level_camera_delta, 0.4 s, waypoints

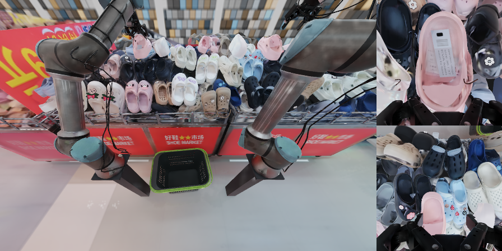R 615 71 864, -5 91 42, -100 -5 -2, 88. L -369 154 1047, 0 91 42, -100 0 -1, 81. Camera 1399, 0 73 68, 100 0 0

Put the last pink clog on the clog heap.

R500500500 L500503500499500500507
